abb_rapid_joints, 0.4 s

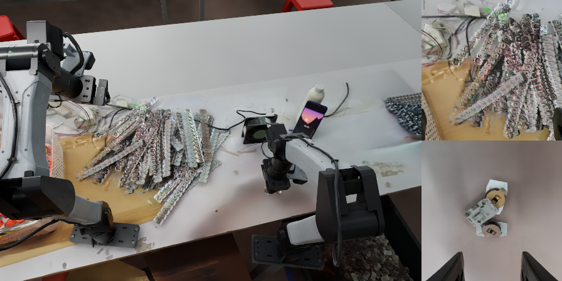R joints 13 80 43 -54 -1 92, 199 -229 49, -1 2 -100, -98 -18 0, 45. L joints 12 77 99 -83 6 11, 280 321 323, 49 0 -87, 0 -100 0, 98. Camera -192 -39 842, 57 3 -82, 8 -100 3
T_ROB_R: MoveAbsJ [13.2,79.7,43.4,-53.8,-1.0,92.4], vmax, fine, tool0;
T_ROB_R: g_MoveTo 45.3;
T_ROB_L: MoveAbsJ [12.4,77.4,99.4,-83.1,6.1,10.8], vmax, fine, tool0;
T_ROB_L: g_MoveTo 98.2;

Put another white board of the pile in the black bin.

T_ROB_R: MoveAbsJ [13.3,79.3,43.4,-54.0,-0.2,92.4], vmax, fine, tool0;
T_ROB_R: g_MoveTo 45.8;
